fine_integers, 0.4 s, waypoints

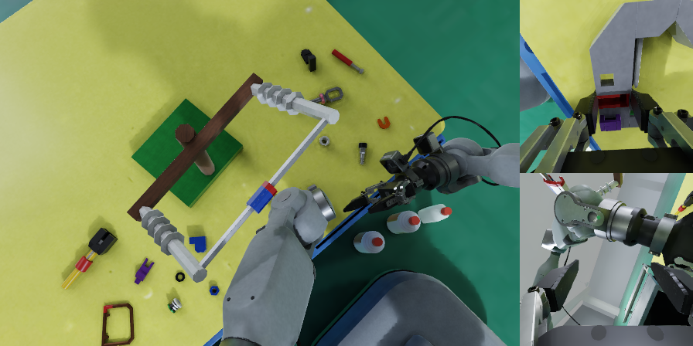R 389 -98 201, 25 93 26, 31 18 -93, 84. L 444 -54 20, -6 -25 -97, 97 -25 1, 34. Camera 463 91 957, 14 -13 -98, -67 -74 0
38947,-9842,20075,-13205,-23,-4437,8393,44443,-5417,1988,23431,18168,-2937,3399

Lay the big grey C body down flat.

38947,-9842,20076,-13206,-25,-4437,8433,44296,-5377,1257,23412,18165,-2923,0
